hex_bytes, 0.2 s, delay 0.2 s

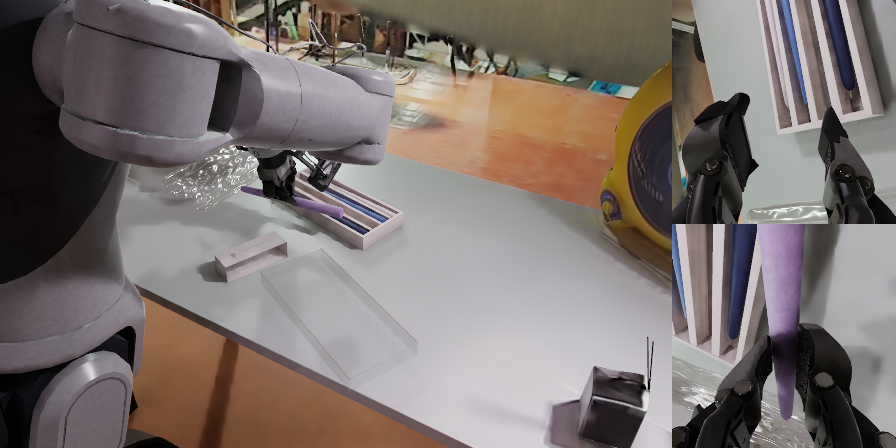R -102 602 954, 16 95 27, -42 32 -85, 16. L -132 553 1076, 80 53 -30, -60 69 -40, 44. Camera 665, 0 57 82, 100 0 0

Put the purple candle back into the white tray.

8C470C86B8638518F4FFF800800800800800800A1F
